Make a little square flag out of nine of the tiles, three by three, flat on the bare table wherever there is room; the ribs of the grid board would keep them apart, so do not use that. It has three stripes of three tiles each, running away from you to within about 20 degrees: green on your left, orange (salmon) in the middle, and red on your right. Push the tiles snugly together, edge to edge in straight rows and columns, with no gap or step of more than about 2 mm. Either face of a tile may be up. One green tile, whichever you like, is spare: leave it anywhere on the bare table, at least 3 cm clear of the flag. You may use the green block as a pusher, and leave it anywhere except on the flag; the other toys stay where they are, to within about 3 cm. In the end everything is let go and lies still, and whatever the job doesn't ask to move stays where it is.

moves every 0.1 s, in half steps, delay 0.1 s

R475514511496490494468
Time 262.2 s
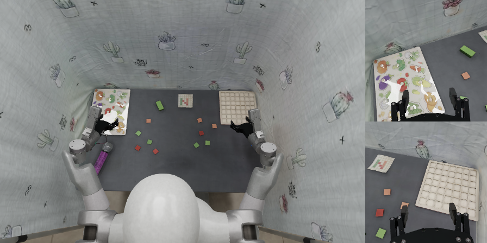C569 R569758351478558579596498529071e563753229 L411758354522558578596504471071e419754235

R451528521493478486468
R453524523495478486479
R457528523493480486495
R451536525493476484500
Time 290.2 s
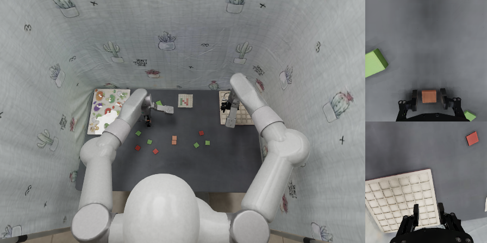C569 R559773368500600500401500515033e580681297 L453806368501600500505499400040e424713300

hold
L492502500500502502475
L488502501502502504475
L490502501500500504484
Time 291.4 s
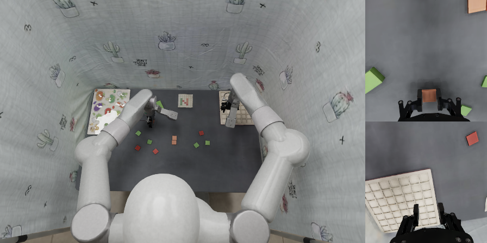C569 R559773368500600500401500515033e580681297 L459801364501600499481500402023e420710301

L537490484502540504490
L545494479502542502490
L545496477500542500490
L541498480500540500490
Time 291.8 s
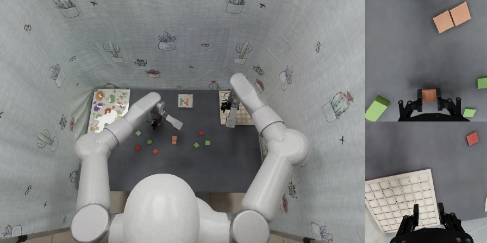C569 R559773368500600500401500515033e580681297 L468799360500600500453500412023e421706303

L539500480500540500490
L539502480500540500490e521480511
L537504482500540500490e523476511
L533502486502542502490
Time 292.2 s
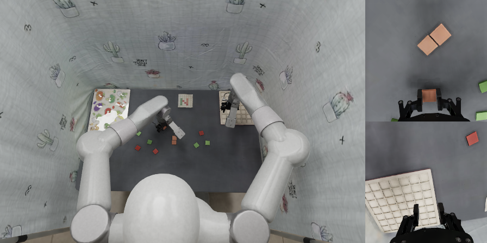C569 R559773368500600500401500515033e580681297 L476800356501600499430500429023e424705304

L533504486502542502490
L533504486500540500490
L531506486500540500490
L516504493502522502490
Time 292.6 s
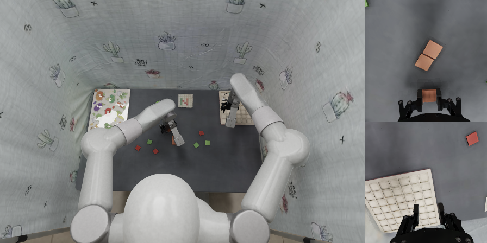C569 R559773368500600500401500515033e580681297 L482801353500600500412500453023e429703305

L514504493500522502490
L516504493500530500490
L516502495502524500490
L510502495502520500490
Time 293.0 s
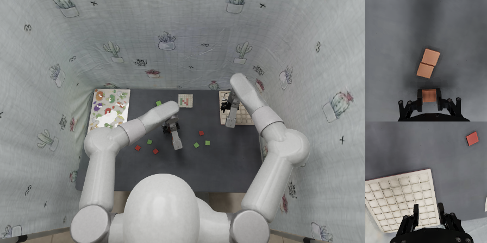C569 R559773368500600500401500515033e580681297 L485802351500600500405500470023e431703305

L514504493500524500490
L514504493500524500490e518490503
L510502497500518500490
L504502500500524502490
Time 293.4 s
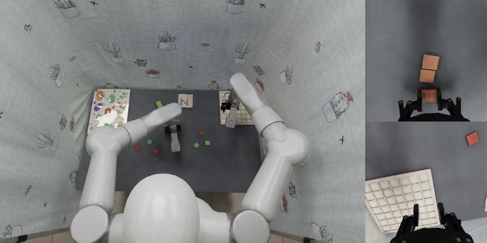C569 R559773368500600500401500515033e580681297 L488803349501600500401501485023e433702305

L508504500500532502490
L506504500502522500490
L502500502502508500490
hold
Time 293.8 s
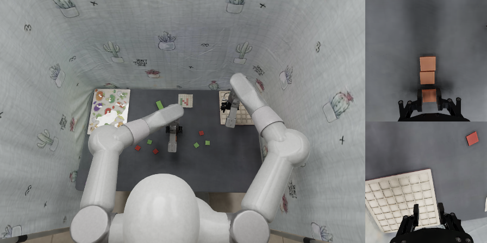C569 R559773368500600500401500515033e580681297 L489803349501600500400501501023e435701305

hold
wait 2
L500508500
L502512498
L504514496
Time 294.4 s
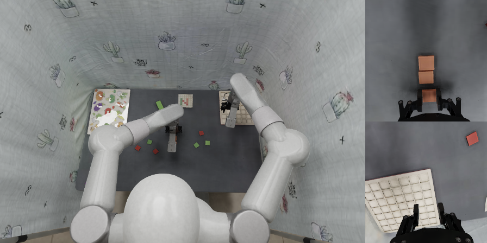C569 R559773368500600500401500515033e580681297 L488804350500600501400500501023e436701305

L502512498
L502508494
L501504488
L501502486e486512497
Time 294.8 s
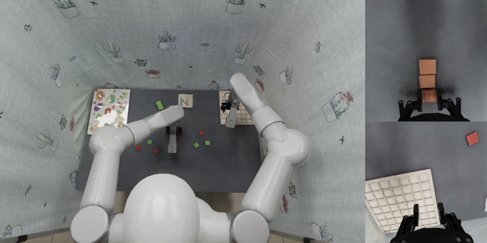C569 R559773368500600500401500515033e580681297 L489806349500600501400500501023e436702305

L498500494e490512497
L504502496
hold
hold
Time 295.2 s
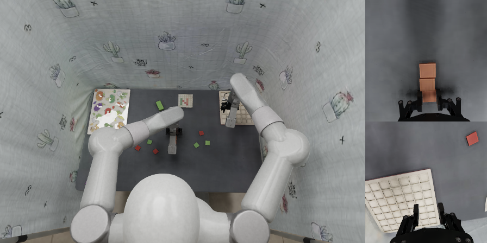C569 R559773368500600500401500515033e580681297 L489806348500600501400500501023e434703305

hold
L500500498500500500514
L500500498500500500511
L500500500500500500508
hold
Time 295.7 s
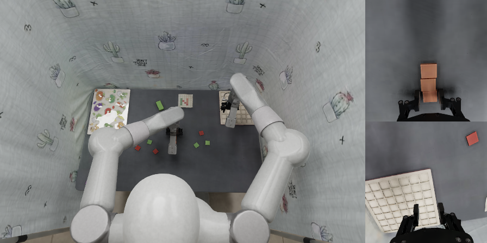C569 R559773368500600500401500515033e580681297 L489806347500600500400500502032e434703305

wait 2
L498488500
L498474500
L480470495500484500500
L459472488500470498500
